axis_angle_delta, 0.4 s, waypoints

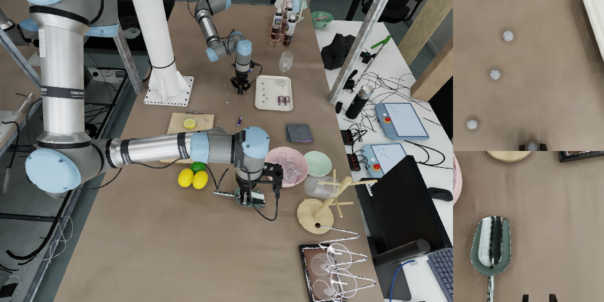R 458 -796 249, -3 -5 -100, -6 -100 5, 24. L 435 -1 16, 0 0 -100, 93 -36 0, 18. Camera 417 -1132 1011, -3 57 -82, 100 6 0

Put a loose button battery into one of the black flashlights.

right position: 0.0 0.0 0.0; gripper: 2.4
left position: 0.0 -0.1 -0.1; rotation: -0.80 0.14 0.58 0.1; gripper: 1.6
